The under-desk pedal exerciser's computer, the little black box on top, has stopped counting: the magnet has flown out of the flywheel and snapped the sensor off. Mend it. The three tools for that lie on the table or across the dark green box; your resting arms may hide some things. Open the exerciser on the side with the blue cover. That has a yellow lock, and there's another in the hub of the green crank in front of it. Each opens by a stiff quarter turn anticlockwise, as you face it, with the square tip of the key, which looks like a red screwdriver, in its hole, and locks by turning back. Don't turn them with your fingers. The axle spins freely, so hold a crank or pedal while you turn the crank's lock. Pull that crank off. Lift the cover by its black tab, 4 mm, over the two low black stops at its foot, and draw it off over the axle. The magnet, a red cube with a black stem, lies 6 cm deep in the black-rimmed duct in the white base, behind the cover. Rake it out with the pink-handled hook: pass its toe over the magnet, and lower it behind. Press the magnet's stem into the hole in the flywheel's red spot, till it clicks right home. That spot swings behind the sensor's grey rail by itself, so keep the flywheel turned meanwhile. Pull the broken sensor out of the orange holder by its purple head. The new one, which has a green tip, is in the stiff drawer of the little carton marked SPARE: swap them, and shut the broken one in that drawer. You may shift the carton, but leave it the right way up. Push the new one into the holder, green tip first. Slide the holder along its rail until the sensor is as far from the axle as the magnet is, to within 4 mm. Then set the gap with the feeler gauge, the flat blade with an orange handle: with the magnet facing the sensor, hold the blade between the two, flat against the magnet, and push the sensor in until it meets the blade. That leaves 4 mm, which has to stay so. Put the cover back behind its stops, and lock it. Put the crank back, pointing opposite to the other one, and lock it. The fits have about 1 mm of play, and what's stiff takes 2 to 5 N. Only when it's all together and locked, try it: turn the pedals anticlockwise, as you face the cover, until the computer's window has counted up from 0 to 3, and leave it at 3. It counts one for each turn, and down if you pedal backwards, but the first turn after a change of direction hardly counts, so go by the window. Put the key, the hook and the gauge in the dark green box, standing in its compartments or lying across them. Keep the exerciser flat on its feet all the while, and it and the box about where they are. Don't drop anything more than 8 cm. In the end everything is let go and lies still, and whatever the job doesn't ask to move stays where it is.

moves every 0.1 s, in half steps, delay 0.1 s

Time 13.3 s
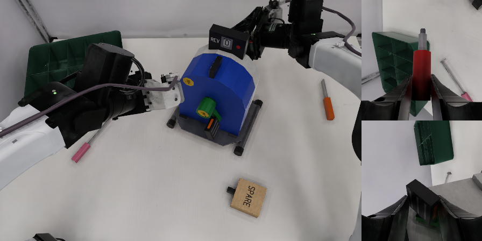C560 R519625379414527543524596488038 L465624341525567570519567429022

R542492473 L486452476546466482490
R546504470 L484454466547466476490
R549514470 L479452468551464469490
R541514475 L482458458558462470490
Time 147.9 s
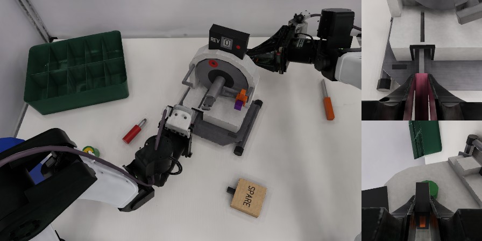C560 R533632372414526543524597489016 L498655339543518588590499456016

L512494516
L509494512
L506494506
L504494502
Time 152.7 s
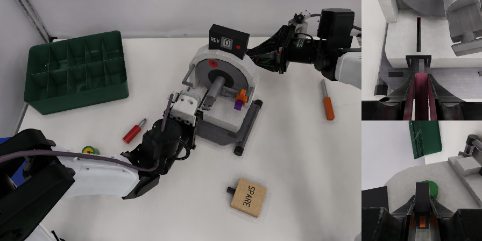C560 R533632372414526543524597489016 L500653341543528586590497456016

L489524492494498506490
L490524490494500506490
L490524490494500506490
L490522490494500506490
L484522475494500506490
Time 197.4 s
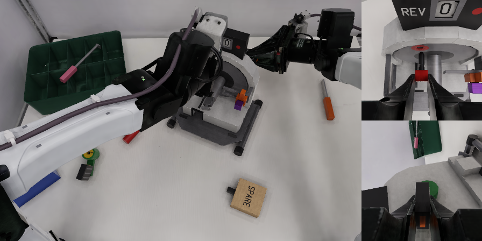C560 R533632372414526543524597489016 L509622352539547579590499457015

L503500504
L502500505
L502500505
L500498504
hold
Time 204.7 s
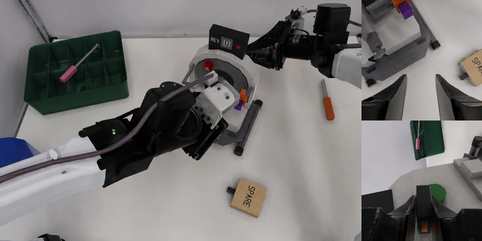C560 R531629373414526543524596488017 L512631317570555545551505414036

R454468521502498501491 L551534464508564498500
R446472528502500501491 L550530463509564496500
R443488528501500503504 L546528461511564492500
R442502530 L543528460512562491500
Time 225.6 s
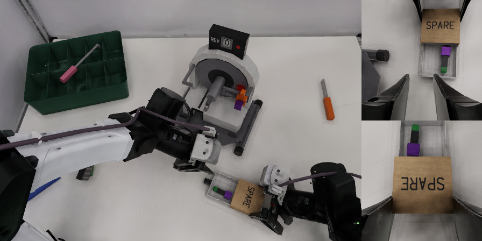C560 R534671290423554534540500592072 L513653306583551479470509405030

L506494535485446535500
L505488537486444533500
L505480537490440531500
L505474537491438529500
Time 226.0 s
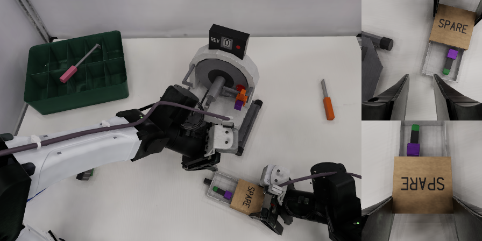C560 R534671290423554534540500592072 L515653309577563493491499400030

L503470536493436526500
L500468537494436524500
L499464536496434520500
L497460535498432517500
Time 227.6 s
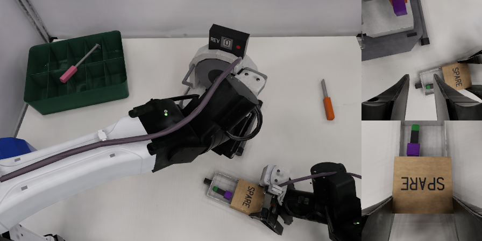C560 R534671290423554534540500592072 L520625318545568558583493444030

L523486590509470500500
L511512579503476506500
L502516572502482508500
L504508564505486507500
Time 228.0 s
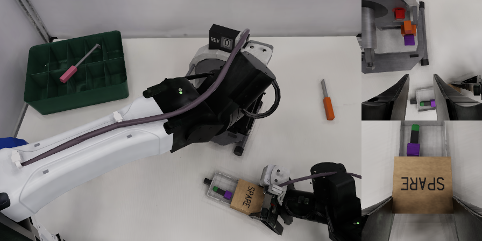C560 R534671290423554534540500592072 L524623327541566563587492452030

L504504559506488506500
L504506555506490506500
L501510548505492507500
L501510548505492507500
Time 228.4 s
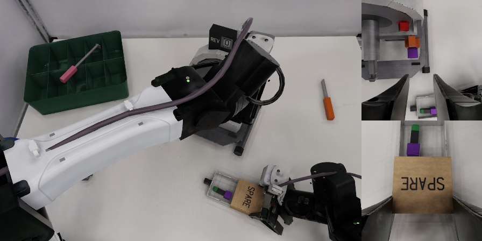C560 R534671290423554534540500592072 L526622331540566564588491454030

L500510546505494507500
L502510547505494507500
L500510541505496507500
L500510537505496507500
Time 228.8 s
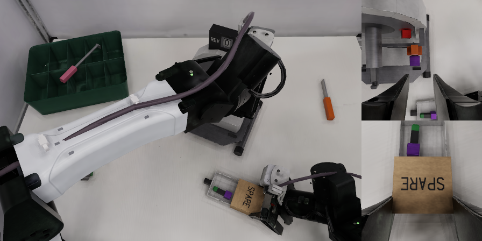C560 R534671290423554534540500592072 L527622334539565565589491455030

L497512530503496506500
L496510528503498506500
L497510526503498506500
L497510526503498506500
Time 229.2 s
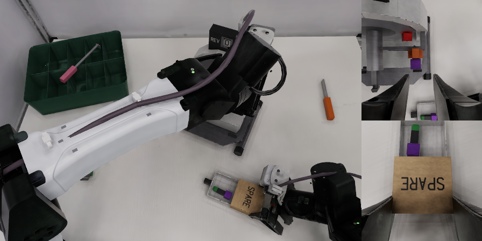C560 R534671290423554534540500592072 L527622335539565565589491455030

L496510523503496506500
L497508514503498506500
L496502507
L497496505
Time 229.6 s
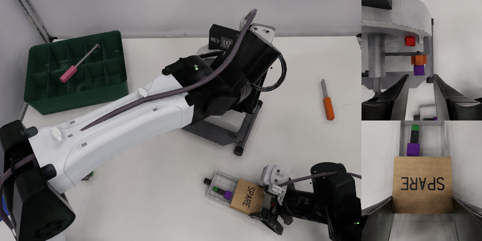C560 R534671290423554534540500592072 L527624338537566565589494455030

L498494504
L499496502
hold
hold
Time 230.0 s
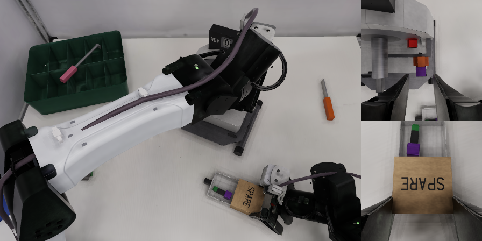C560 R534671290423554534540500592072 L527623338536565567590495456030

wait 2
L503518499496500503500
L502532501495500504500
L504546502493500508500
L504552502493500508500
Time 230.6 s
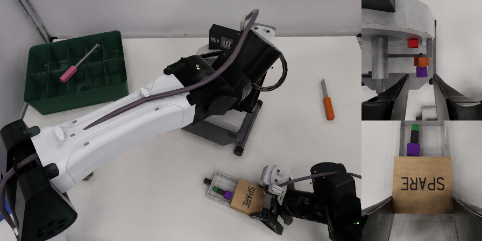C560 R534671290423554534540500592072 L527626339535566566590496456030

L504550502493500508500
L502542501494500506500
L500530500495500504500
L500522500
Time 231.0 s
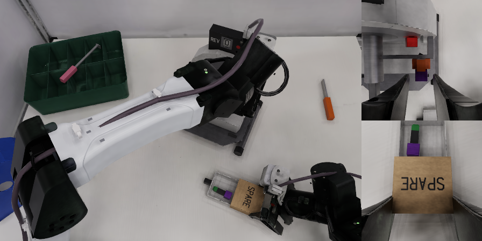C560 R534671290423554534540500592072 L527631339533569565590498456030

L500516500
L500514500
L500514500
L500514500
L500514500
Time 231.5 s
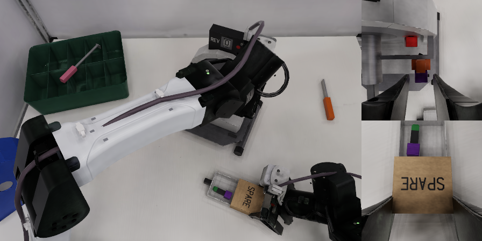C560 R534671290423554534540500592072 L527632339532570564590499456030

L498514499
L498512499
L500510500
L504502502498500499470
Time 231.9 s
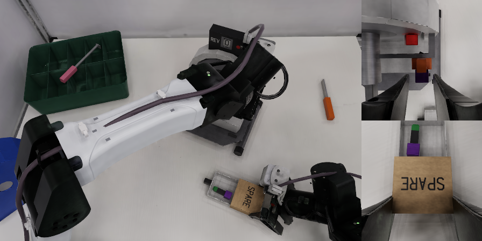C560 R534671290423554534540500592072 L527634339531571564590500456030

L504500502499500497470
L504500502499500497481
L504500502499500497485
L504500502499500497485
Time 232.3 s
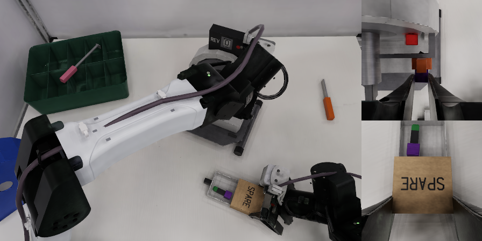C560 R534671290423554534540500592072 L527634339531570564590499456016

L502500501499500497485
L499500493
L494500485
L490502476
L485502469
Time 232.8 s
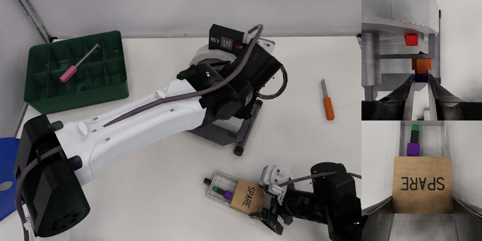C560 R534671290423554534540500592072 L527634339533570564590498456016

L483502461
L478502454
L468500437494500506490
L457496420494500511490
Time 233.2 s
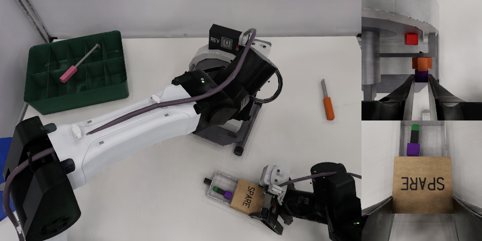C560 R534671290423554534540500592072 L526634338535567565590496457016

L449488401493502512490
L443482391493504512490
L446476402495502509490
L457472424498514508490
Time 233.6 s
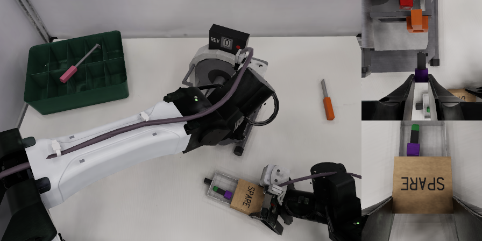C560 R534671290423554534540500592072 L521636324533572561589499454016

L468478442499526511490
L478496456497540514490
L485510460495550518490
L491514463495558518490
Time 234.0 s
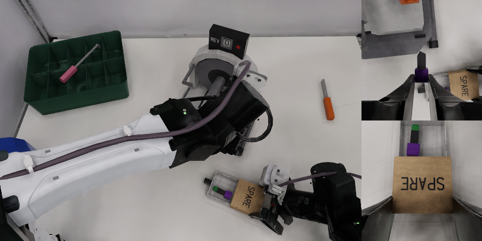C560 R534671290423554534540500592072 L519637318537575555582501443016

L494508469497560514490
L497506471499564511490
L502504471501566507490
L505502471503566504490
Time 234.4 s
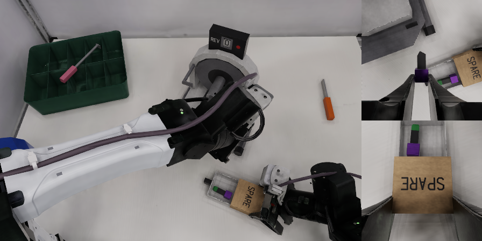C560 R534671290423554534540500592072 L517642315543580542565505424016

L509498471504568502490
L511496472504568497490
L513492473505568496490
L511496472507568492490
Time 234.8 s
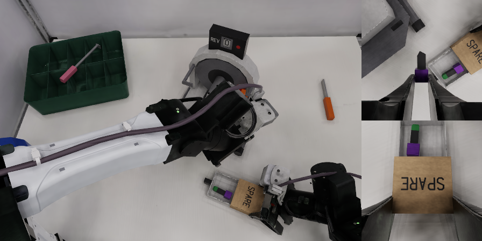C560 R534671290423554534540500592072 L518645313551581528542505409016

L512496470508568490490
L514496467507570488490
L516490467508570486490
L517486468510568482490
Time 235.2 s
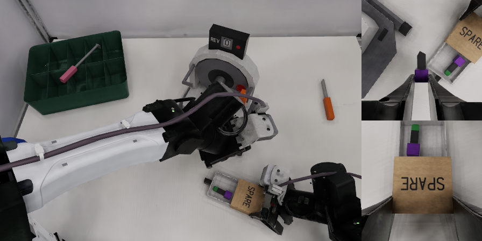C560 R534671290423554534540500592072 L519647311558580514515506401016

L516488466509568480490
L516490463510568478490
L516486463511568476490
L517494461509566475490
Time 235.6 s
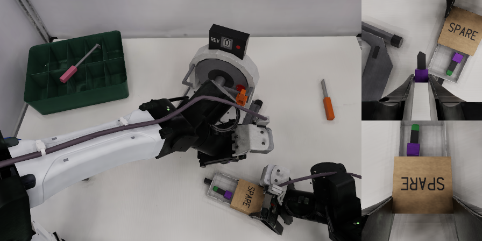C560 R534671290423554534540500592072 L520649308565576500489509401016

L516506459507566474490
L512520461501552482490
L508528465496538491490
L505530471492524498490
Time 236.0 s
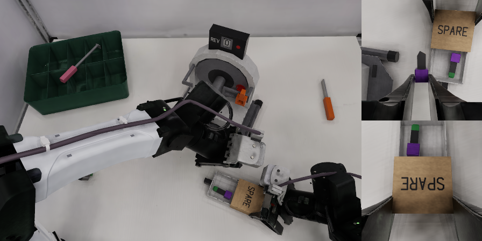C560 R534671290423554534540500592072 L521651306569571487468513406016

L503524474491518500490
L502518476491514500490
L501514478491512500490
L501512478491510500490
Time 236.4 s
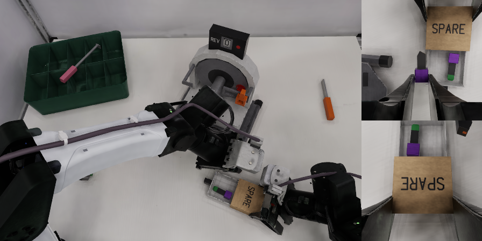C560 R534671290423554534540500592072 L521656305567572483464511407016

L501512478491510500490
L501512478491510500490
L500506479492508498490
L500500479492508498490
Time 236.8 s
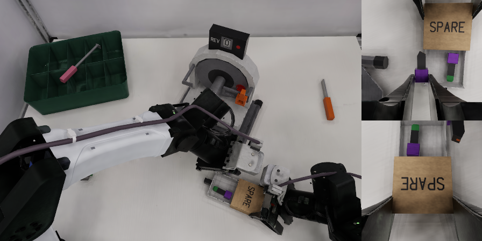C560 R534671290423554534540500592072 L521659305566573481463509407016

L500494479495508497490
L500494479495508497490
L500494479495508497490
L500494479495508497490
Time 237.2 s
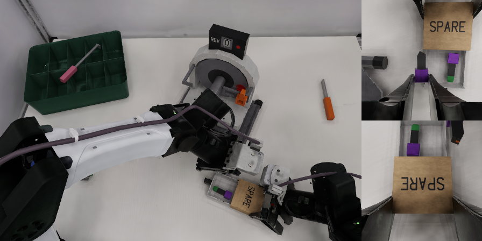C560 R534671290423554534540500592072 L521659305566573481463509408016

L500496479495508497490
L498496483494506499490
L498496487
L499496490
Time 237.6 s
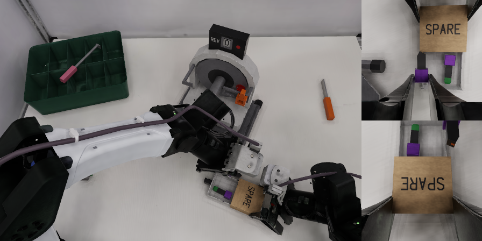C560 R534671290423554534540500592072 L521658303567571477460508409016

L498496495
L499496497
L500496500
L502494501
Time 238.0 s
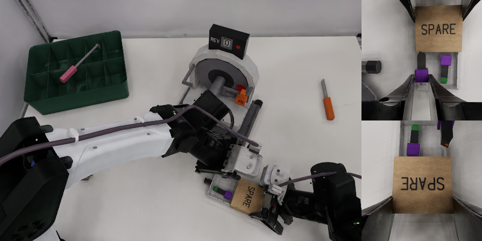C560 R534671290423554534540500592072 L521659302566571476460506409016

L504494502
L504494502
L504494502
L504494502
L503494504
L503494504
L503494504
L504494502
L503494504
L503494504
L503494504
L504496502
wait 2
L497510501499498502490
L496522500498500504490
L492532498496500507490
L491544495495500509490
L491544495495500509490
L491544495495500509490
L491544495495500509490
L491544495495500509490
L491546495494500511490
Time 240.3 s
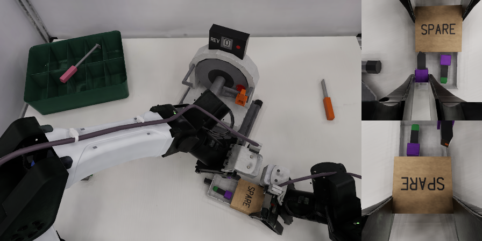C560 R534671290423554534540500592072 L521659302566571476460506409017

L489542494495500509490
L491530495496500507490
L492514498
L494512499499500502490
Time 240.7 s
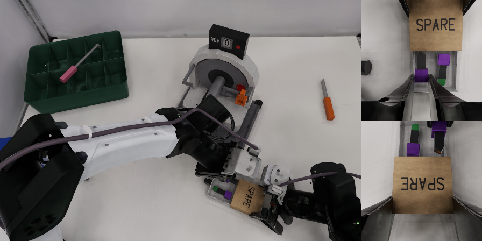C560 R534671290423554534540500592072 L520664302563573474460502408017

L495520497498500504490
L494524499497502505490
L494526499496502507490
L497518505
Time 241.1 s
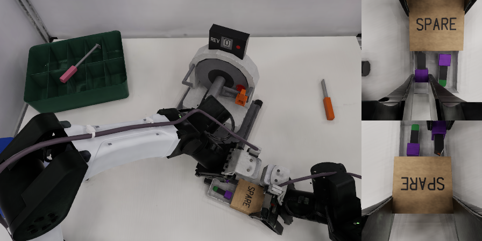C560 R534671290423554534540500592072 L520666302562574473460500409017

L501506510
L502496513
L501492510
L496492507
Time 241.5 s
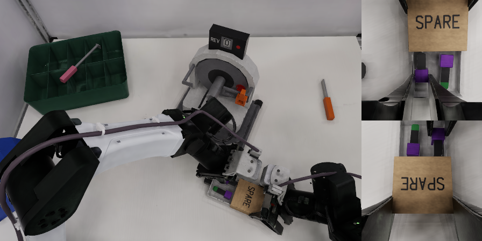C560 R534671290423554534540500592072 L520668302561574472459500409016

L497494505
L496494507500500500514
L496494507500498500507
L497494505500498500506
L497494505
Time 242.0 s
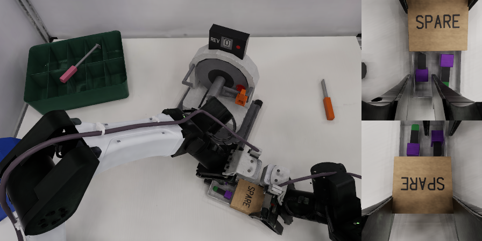C560 R534671290423554534540500592072 L520668302561574472459500409023

L498494504
L499496502
hold
L504478502503500495500
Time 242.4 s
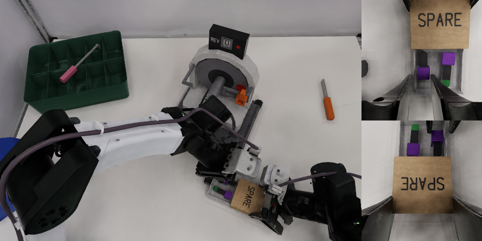C560 R534671290423554534540500592072 L520668303561574473459499409023

L505458503508500490500
L503456490508504486500
L500454479509508484500
L497464473506510485500
L497482469502510488500
L499494468500512488500
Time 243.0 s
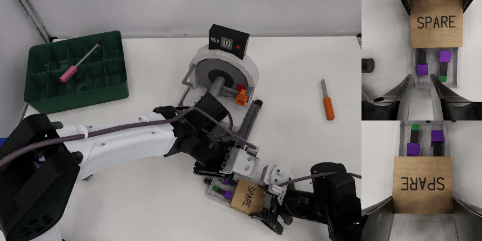C560 R534671290423554534540500592072 L519663302564573474458504409023

L500496466500512488500
L503492465500512487500
L505488466500512487500
L506486469501510485500
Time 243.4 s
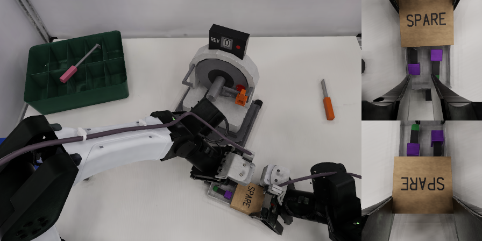C560 R534671290423554534540500592072 L517664299563572472456503410023

L507486474502510488500
L508488477501508489500
L511486481501508489500
L511486481501506489500
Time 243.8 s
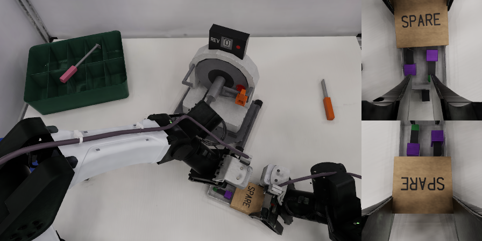C560 R534671290423554534540500592072 L517664298564571471455504411023

L510486482500506491500
L508488481500506491500
L509488484499506493500
L506492489500504496500
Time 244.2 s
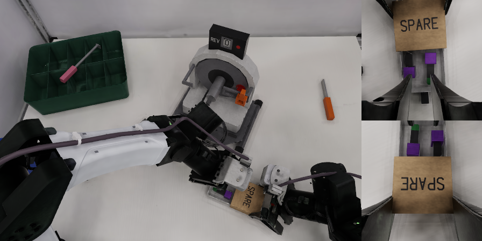C560 R534671290423554534540500592072 L518663297566569470454506412023

L503496495
hold
hold
hold
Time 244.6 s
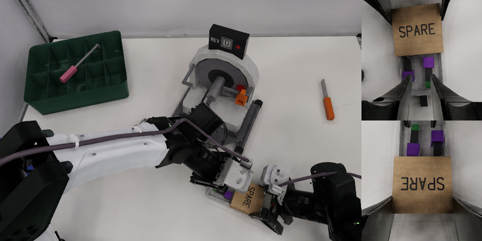C560 R534671290423554534540500592072 L518663296566568469453507412023

hold
L496514500498500504500
L495526497497500505500
L495526497496500507500
L495526497496500507500
L496524498497500505500
L496524498497500505500
L496526498494500506500
L496526498494500506500
L496524498494500506500
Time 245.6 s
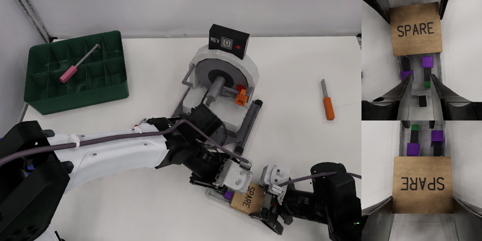C560 R534671290423554534540500592072 L518664296566569469452506412023

L498518499
L500506500
L501500503
L500506500499500502500
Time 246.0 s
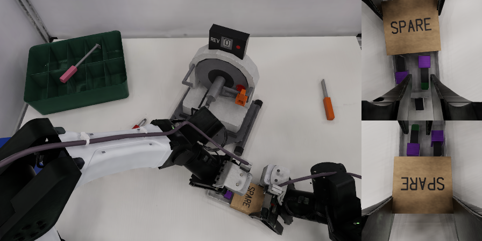C560 R534671290423554534540500592072 L517667295564570468452503412023

L498512499
L497518496497500505500
L496522498497500505500
L496516498
L497510501
